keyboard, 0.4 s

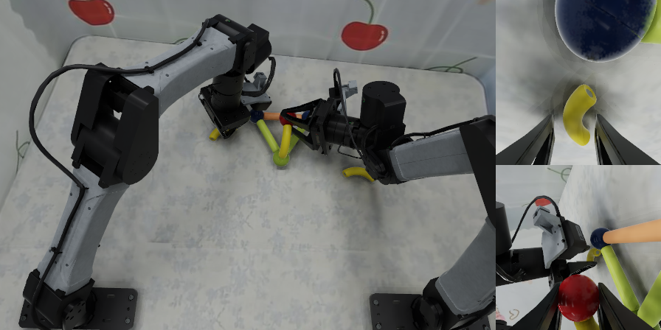R 79 611 368, -85 31 42, 27 95 -16, 34. L -63 676 389, -15 99 -8, 50 0 -87, 40. Camera 696, -1 92 40, 100 1 0

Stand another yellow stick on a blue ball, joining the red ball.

R> x34 L> s1
